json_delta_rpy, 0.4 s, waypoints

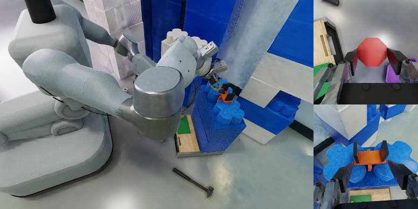R 631 -259 486, 66 -22 -72, -28 -96 3, 68. L 348 -195 146, -21 -35 -91, -87 50 1, 51. Camera 160 -642 1022, 21 58 -79, 94 -35 0

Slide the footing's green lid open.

{"right": {"position": {"x": -26.2, "y": 29.5, "z": -31.5}, "rotation": {"roll": 1.1, "pitch": 1.7, "yaw": 0.5}, "grip": 0.39}, "left": {"position": {"x": -5.7, "y": 10.8, "z": 43.3}, "rotation": {"roll": -0.8, "pitch": 3.5, "yaw": 1.8}, "grip": 0.09}}
